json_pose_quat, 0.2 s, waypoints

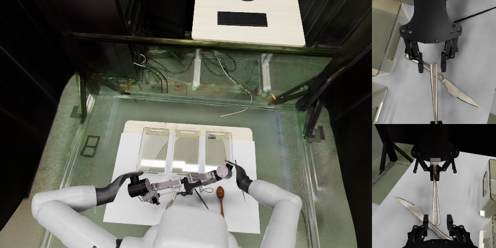R 288 65 87, -30 85 -44, 94 33 -1, 32. L 247 168 93, 7 -20 -98, -94 -33 0, 5. Camera 46 20 1292, 46 3 -89, 9 -100 1
{"right": {"position": [0.288, 0.065, 0.087], "rotation": [0.433, -0.492, -0.692, -0.304], "gripper": 0.032}, "left": {"position": [0.247, 0.168, 0.093], "rotation": [0.061, 0.811, -0.575, 0.085], "gripper": 0.005}}

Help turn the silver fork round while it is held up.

{"right": {"position": [0.282, 0.074, 0.087], "rotation": [0.436, -0.486, -0.695, -0.301], "gripper": 0.019}, "left": {"rotation": [0.062, 0.812, -0.574, 0.086], "gripper": 0.000}}
